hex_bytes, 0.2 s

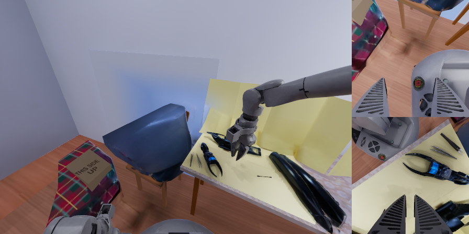R 314 531 527, 2 100 6, -45 -5 89, 20. L -260 793 285, 0 95 32, 100 0 1, 119. Base. Camera 627, 1 50 87, 100 -1 0

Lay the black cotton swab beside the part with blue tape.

7A67AC80680781B877D28800800800800800800032800800800
